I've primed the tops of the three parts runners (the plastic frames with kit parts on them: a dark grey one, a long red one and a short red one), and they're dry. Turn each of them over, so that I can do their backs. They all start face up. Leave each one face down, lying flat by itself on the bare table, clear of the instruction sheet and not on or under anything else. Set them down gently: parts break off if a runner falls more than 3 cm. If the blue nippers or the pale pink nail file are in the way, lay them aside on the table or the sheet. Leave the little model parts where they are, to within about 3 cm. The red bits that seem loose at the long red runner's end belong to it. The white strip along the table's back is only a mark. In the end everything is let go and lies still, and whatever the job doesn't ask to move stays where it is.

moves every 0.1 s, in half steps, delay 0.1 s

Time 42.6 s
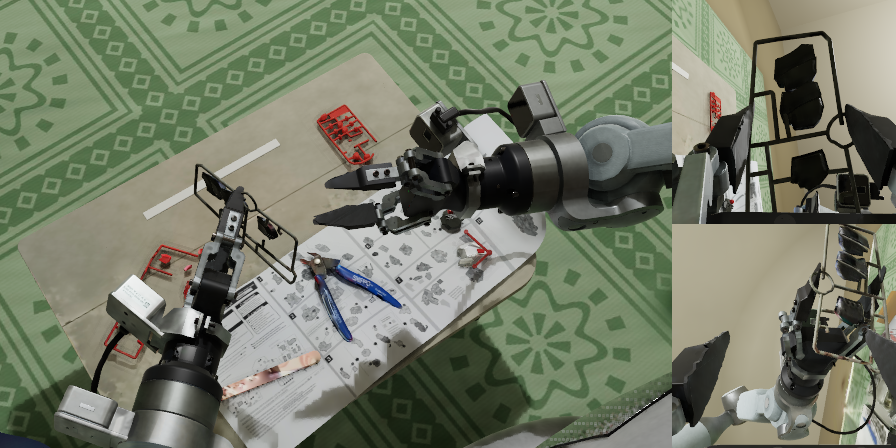C563 R499680342404486475484598507084e646638348 L477689352516511598531405506058e427642206

R560504536500500496495 L498542554476502523490
R547508526 L498524540486502517490e504524530
R547508522502498496500 L499524538484502516490e505526532
R559502521 L496544545474500522490
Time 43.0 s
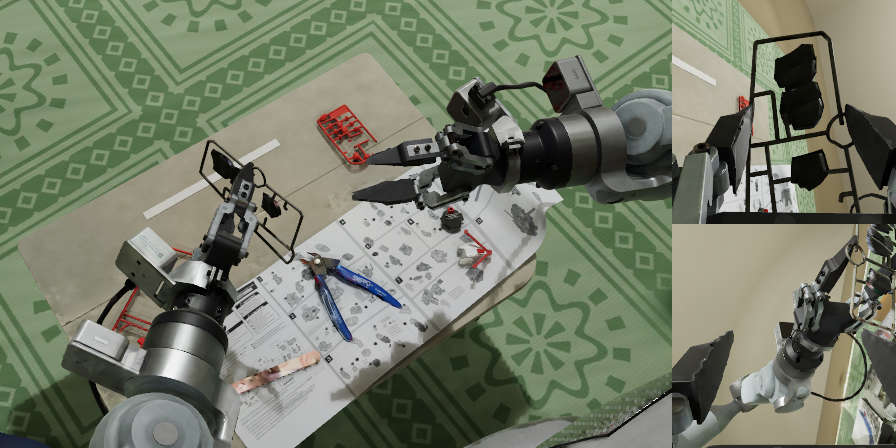C563 R508679347405486474484598507080e651634345 L477696360515528595544412519058e427646214

R565504531503498495500 L498532554475502525490
R560502524 L498534549474502527490
R556500519502498496495 L498536545474502527490
R554500514502496496495 L500532541474502527490
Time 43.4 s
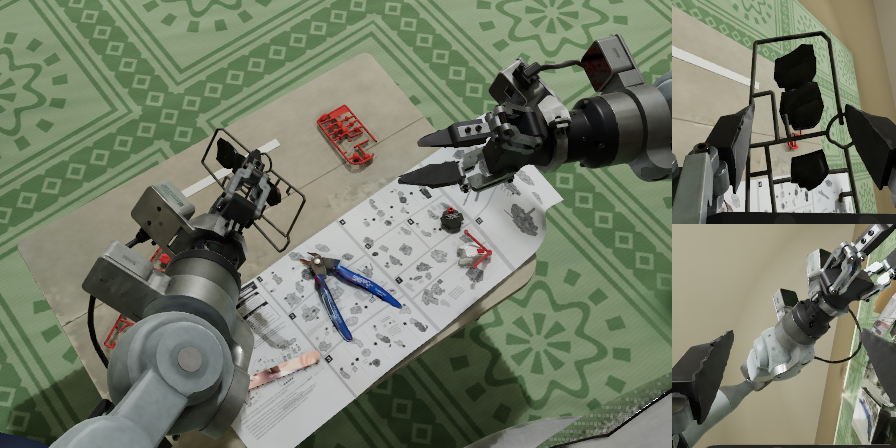C563 R520677350405486471484598507079e655628343 L477705370508549587559427535058e427651228

R550498509502496496494 L497534539473502528490
R546498503 L497532539474502527490
R532496488502498496500 L495534538472502526490e525518587
R519496474 L493536537471502527490e530516590
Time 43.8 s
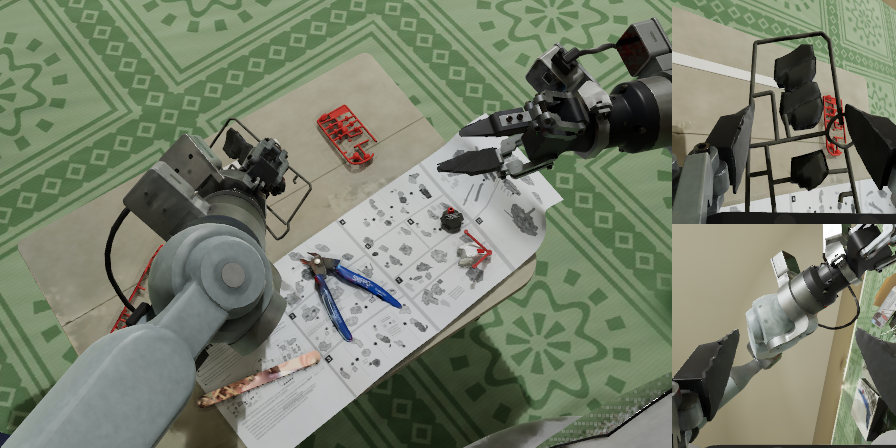C563 R529675351406487469484598507073e659623341 L477712377499566575572449547058e430653246

R501498469500496496500 L493536537474502527490
R491504470500496496500 L492538535474502527490
R485502473501496498495 L490542531471500527490
R483504477501496498495 L493542530471500527490
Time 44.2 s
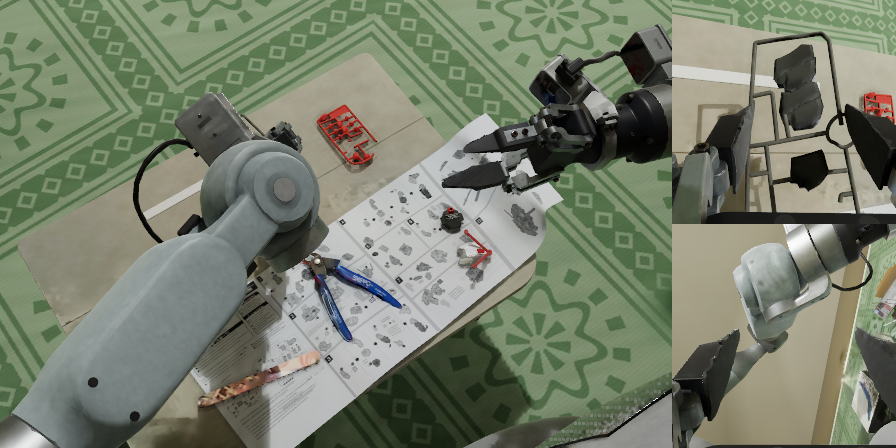C563 R528674346407488467485599507072e660621340 L478720384486579560581474553058e437655265

R482506479501496498494 L490544526473500528490
R485506482502496496500 L488544521475500525490
R490506490 L489530512482500515490
R493504492 L487522507493500508490
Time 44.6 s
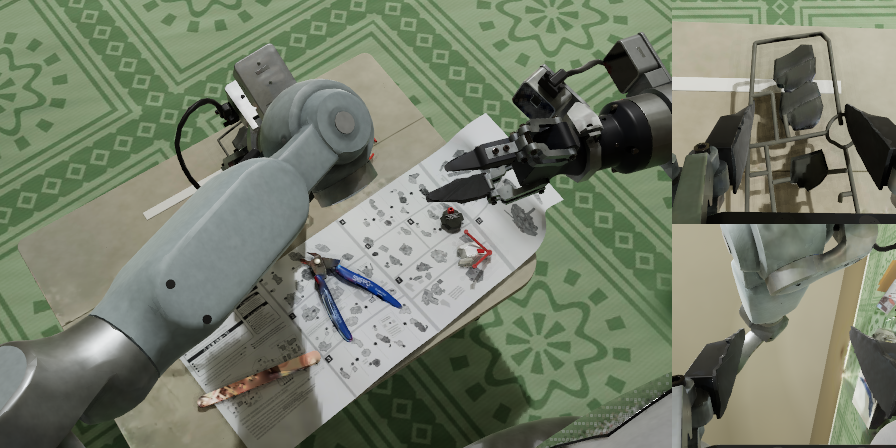C563 R525673342407488464485599507066e659623341 L478727389472585546584498554058e446654281

R494506494501498498500 L488524505
R494504494 L495524504
R495506497 L499522502
R497506496 L497516501
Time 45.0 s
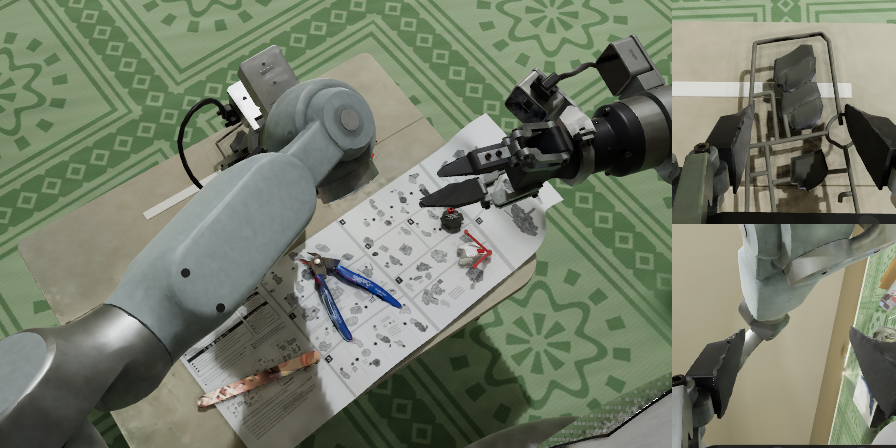C563 R523673341408488463485599507066e659624342 L477732390470585544584501554058e449655283

R498504499 L497510501
R498506499501498498500 L497508501
R495506497 L498510499
R495506497 L496514498e499492506
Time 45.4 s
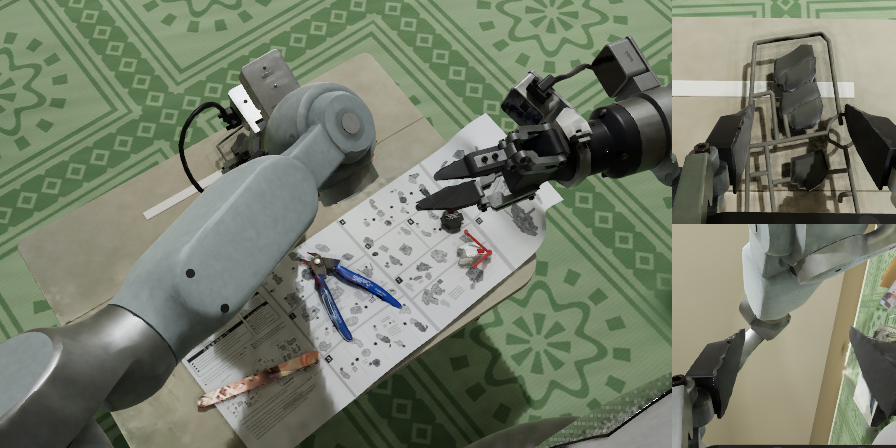C563 R522673340408488462485599507066e658624342 L477733390470585544584501554057e449655283

R495506497501498498500 L496514498e498490508
R496506498 L495508502
R500508500 L496502503
R504508502
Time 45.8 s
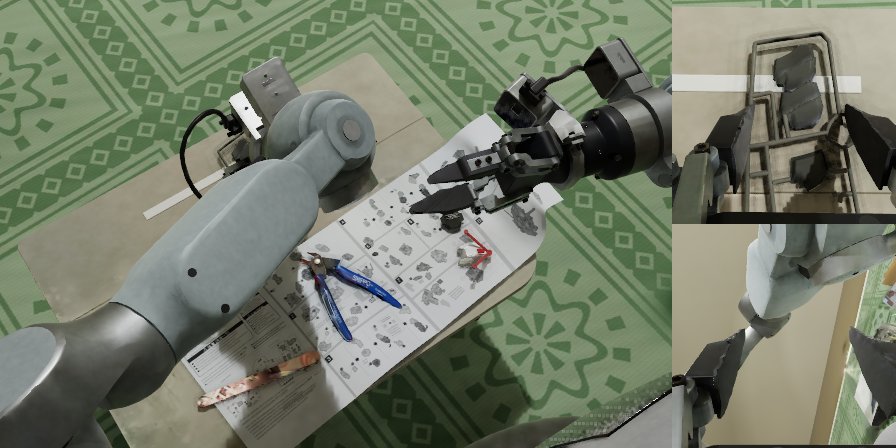C563 R521673339409488461484599506066e657625342 L477736390470585544584501554057e449654284

R504508502
R504508502
R504508502
R504508502
R502506501
R502504501
hold
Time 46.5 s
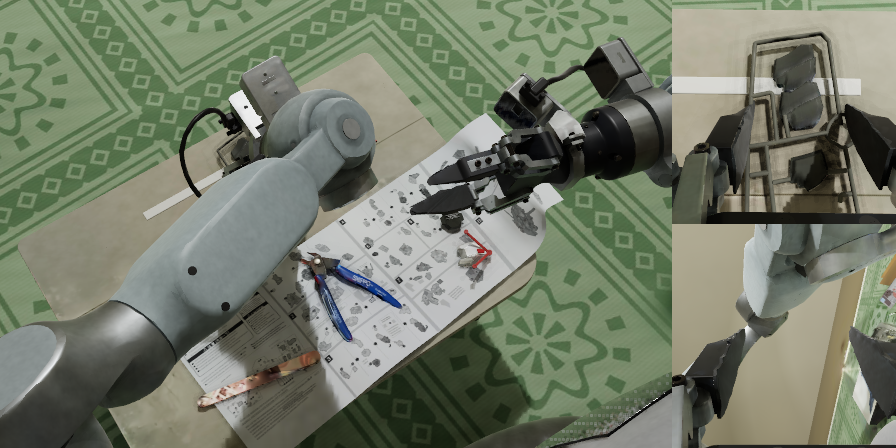C563 R521674339408489461485599507066e657625342 L477736390470585544584501555057e449654284

hold
L498500499500500500516
L498500499500500500516
L500500500500500500513
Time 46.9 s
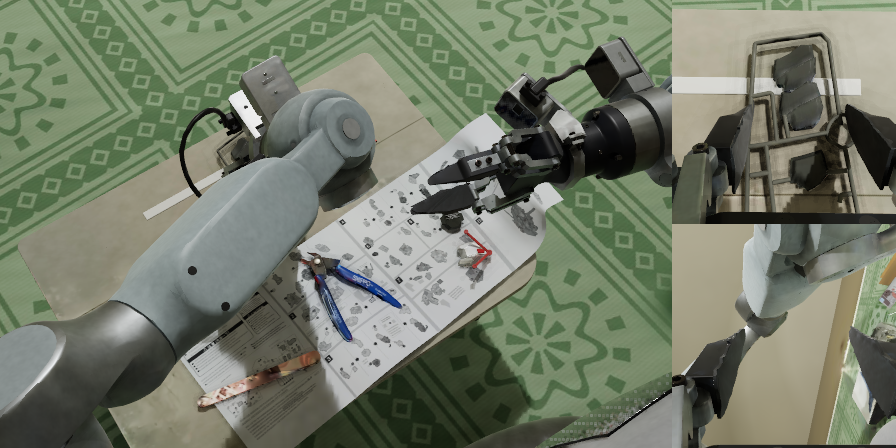C563 R521674339408489461485599507066e658625342 L477736390470585544584501555063e449654284

L500500500500500500505
hold
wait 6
R477512505 L495474493
R452522508 L492446486
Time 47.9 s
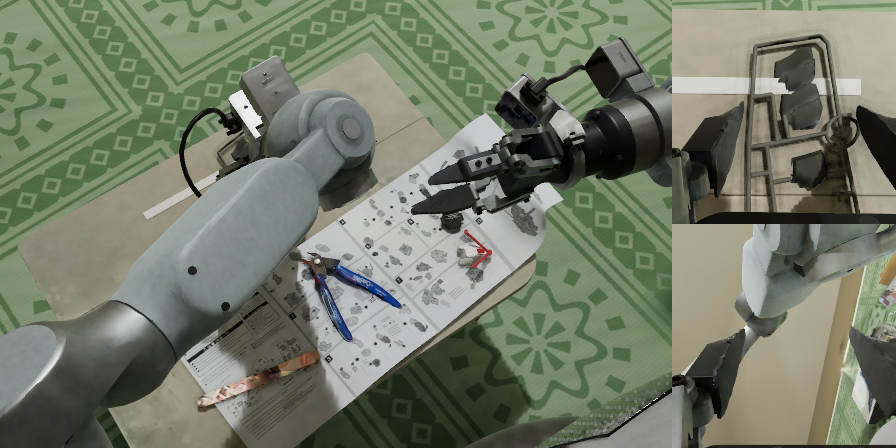C563 R521675340408489461486599507066e657626343 L476735390470585544584502555071e448654283

R450518507 L485438473501510498500
R461512508 L484446459501520498500
R466510511 L475454450500524500500
R476506507 L493466471501518498500
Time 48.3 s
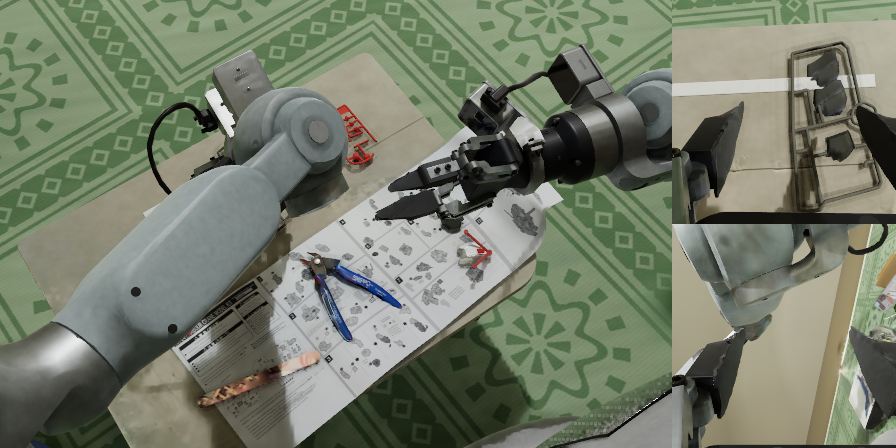C563 R512678340409490461486599507066e652632346 L472725383474585545588502547071e439649277

R477506505 L489478466501518498507
R469508506 L482480449501524498507
R468508505 L467480443502522501505
R468508505 L475484445500526500506
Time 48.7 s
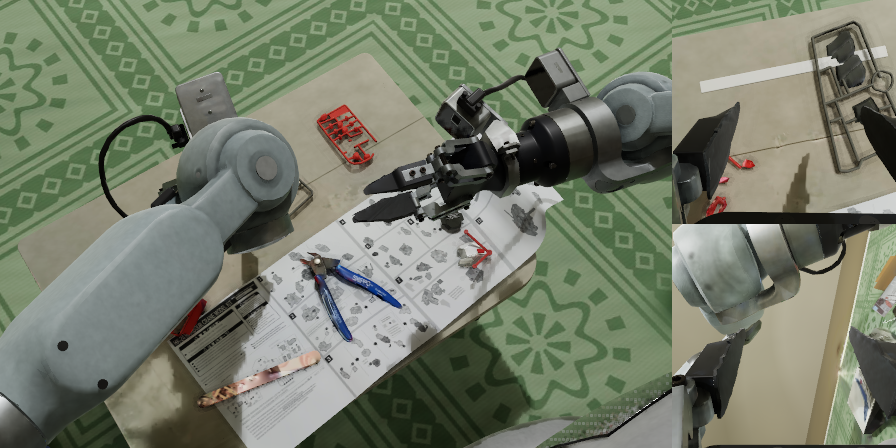C563 R507680341409490461486599507066e648636347 L467720374481585549594501534077e429643265

R466510504 L475488441500532500505
R473506503 L474490452500522500500
R473506503 L480496450500524500505e468444446
R467508502 L478498445500534500505e467432436
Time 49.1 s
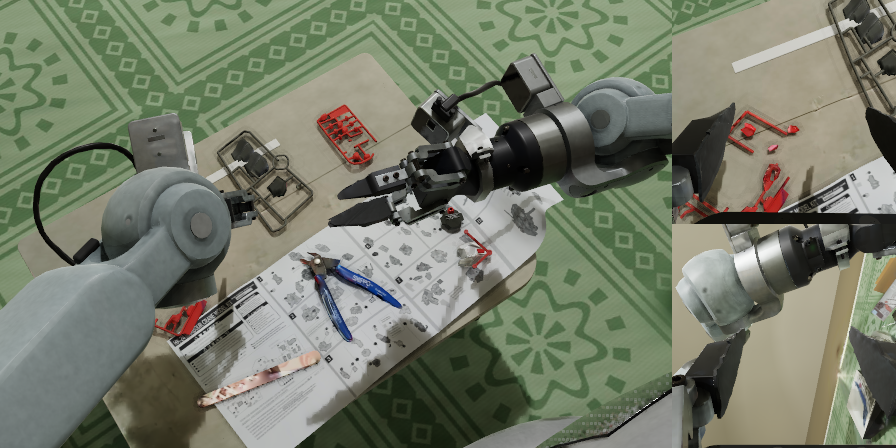C563 R502683341409490461486599507066e644639349 L462718364492585552599500515082e421636250

R475502500 L471502457499520502500
R478502499 L480504462500522500506
R475506500 L486506456500532500505e484452455
R480502498e483502511 L473508462499518502500e488452473
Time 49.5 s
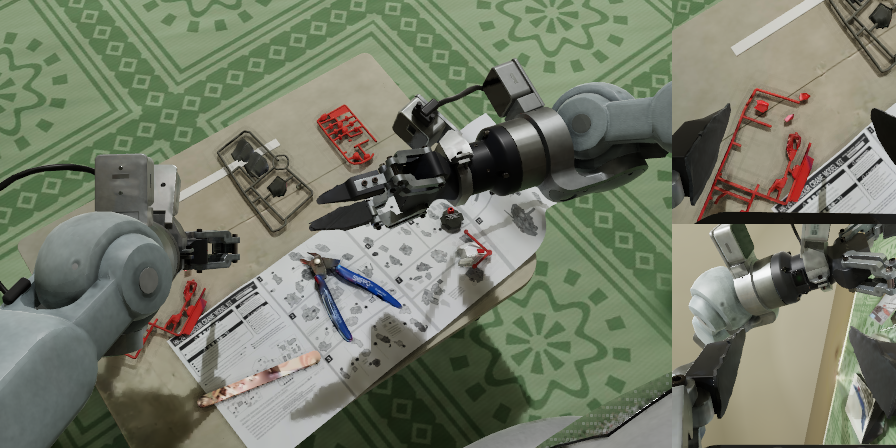C563 R497684340408490461486599507066e641642350 L458718355503585553600500494088e417626240

R485500499e487500511 L483506472500518500500
R484502496 L486510472500522500500
R483502493 L477514471499518502500
R489502496 L486508481499512502500e496472495
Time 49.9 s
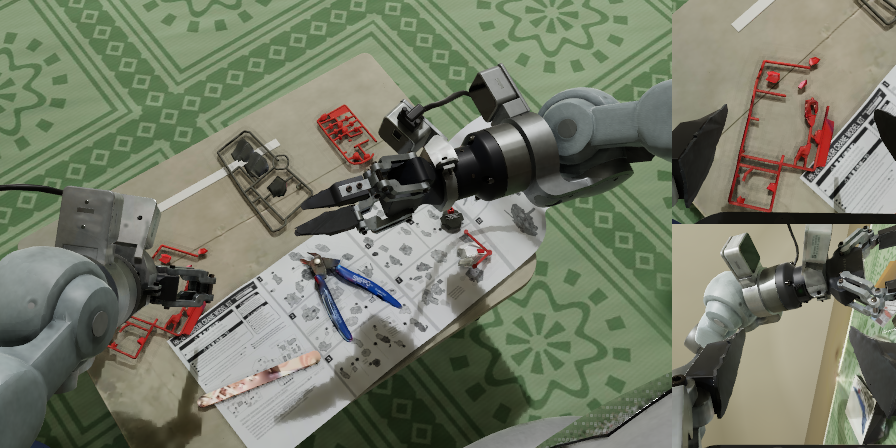C563 R494685339408490461486599507066e638643352 L455720348511585552598500479090e415619235

R490502497 L488508489500510500500e497472505
R490500497 L493512492500512500500
R491500495 L491514491499510502500
R493500496 L493510492499510502500
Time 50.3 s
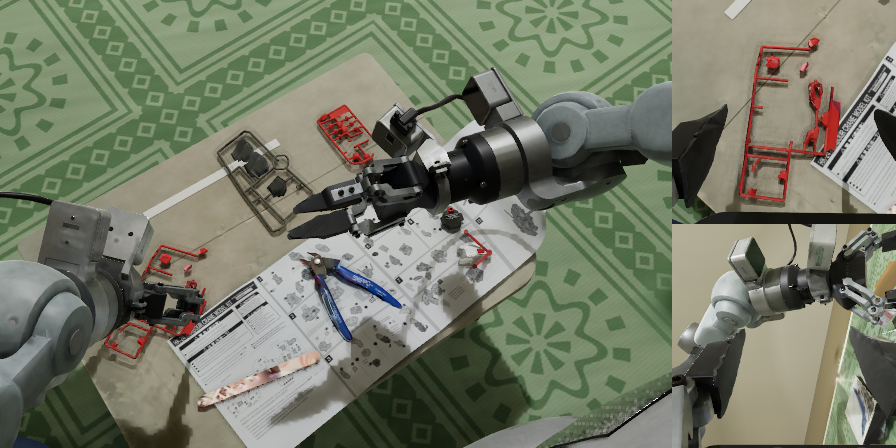C563 R492685339408490461486599507066e637644352 L453722346515585550596501471090e415615234

R492498493 L494508494500508500500
R492500493 L491508495500508500500e499480511
R492498493 L492510493500508500500e498478512
R494500494 L493508496499506502500
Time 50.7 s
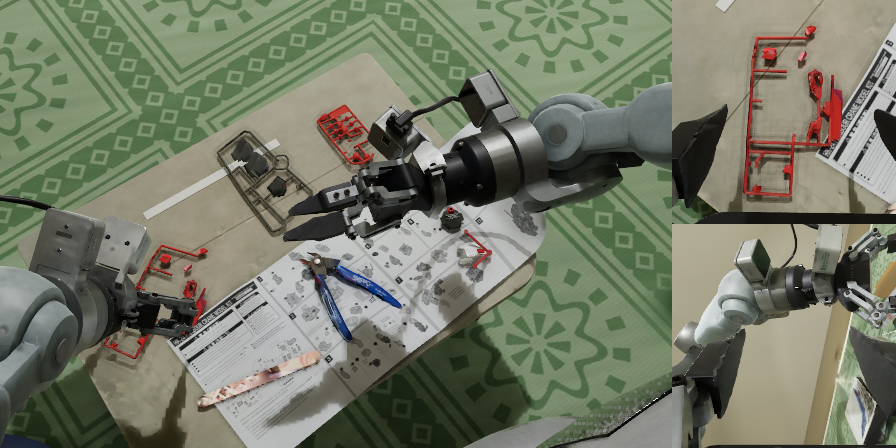C563 R491685338408490461486599508066e637644352 L453724345518585549594500465090e414613235

R497500496 L497504496
hold
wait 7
L502518501
L501534503
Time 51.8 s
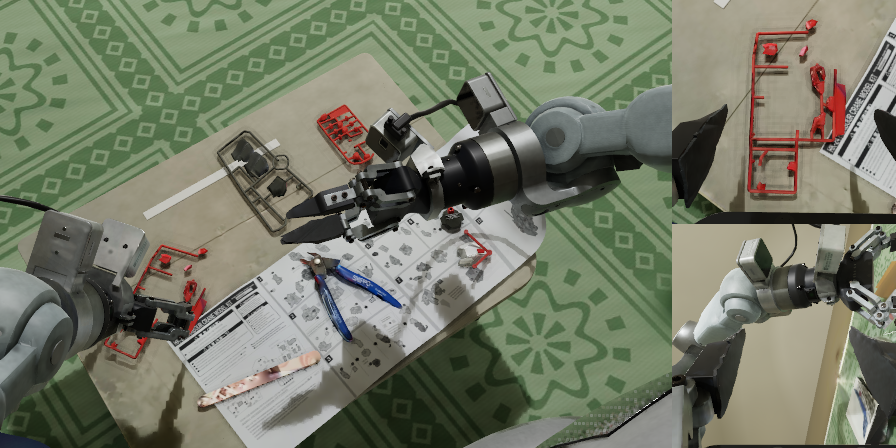C563 R491685337408489461485599507066e637644352 L452725344519585549593501463090e414612236

L500540500
L498532499501500503500
L498522499
L499518497
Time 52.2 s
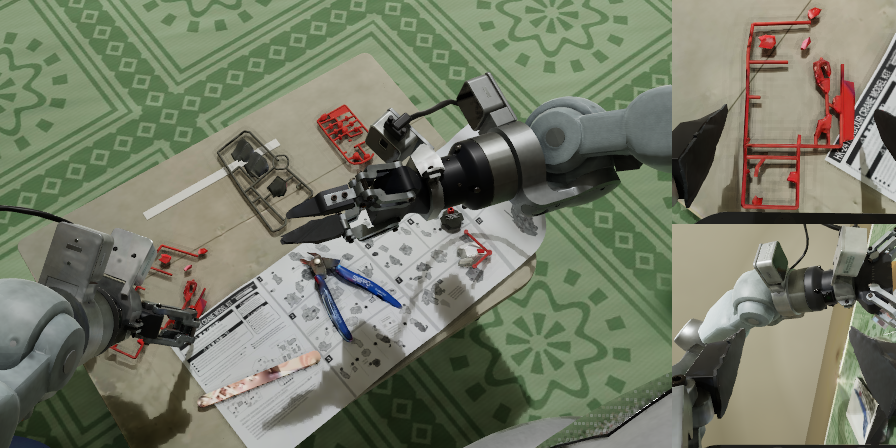C563 R491685337408489461485599507066e637644352 L453731345518585549593502462090e415615239

L497516501
L498516499
L498516499
L498516499e501498514
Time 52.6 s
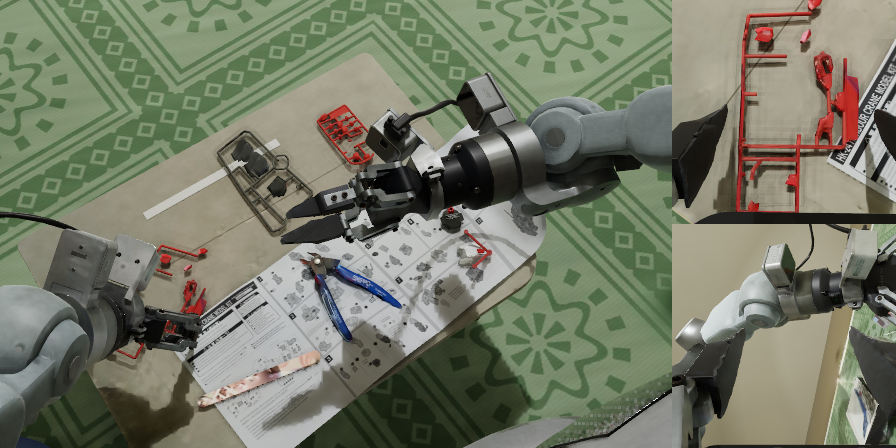C563 R491685337408489461485599507066e637644352 L453734345518585549593502462090e415616240

L498516499e501496514
L496508500500500500460
L495502502500498500460
L496500503500498500460
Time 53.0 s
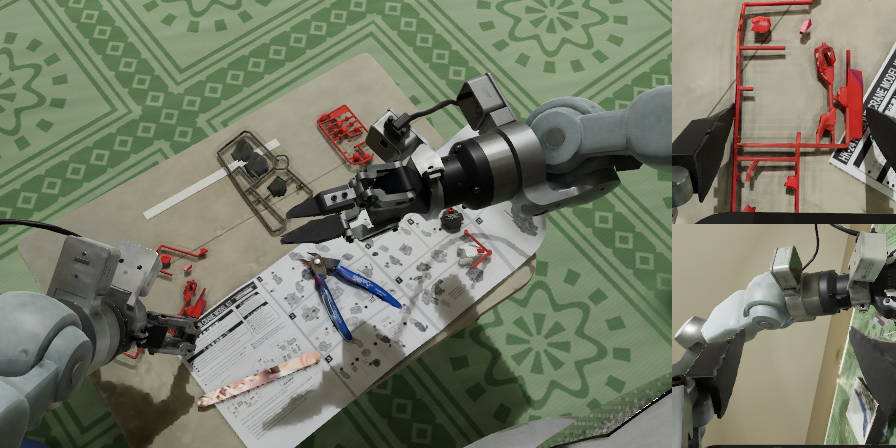C563 R491685337408489461485599507066e637644352 L453736344518585549593502462076e415616242

L498502499500500500460
L500502500500500500460
L500502500500500500460
hold
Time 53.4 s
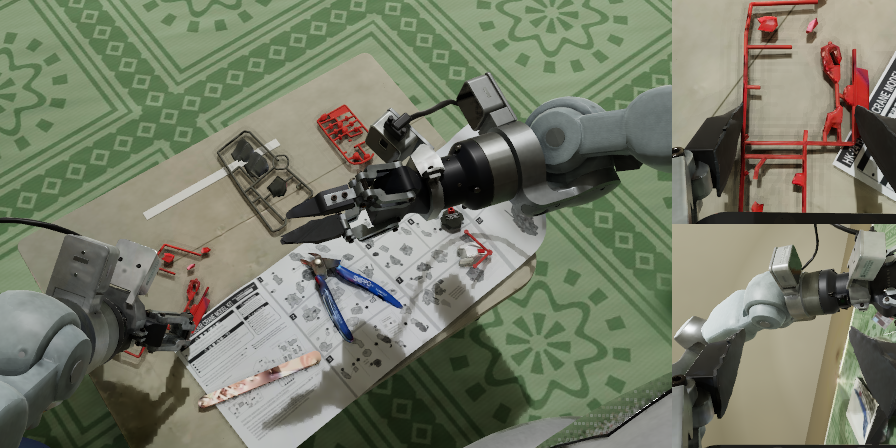C563 R491685337408489461485599507066e637644352 L453736345518585549593502462070e415615241

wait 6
L501474498
L504446497
L514420503506492485490
L525412505511486472490
L525418500513482468490
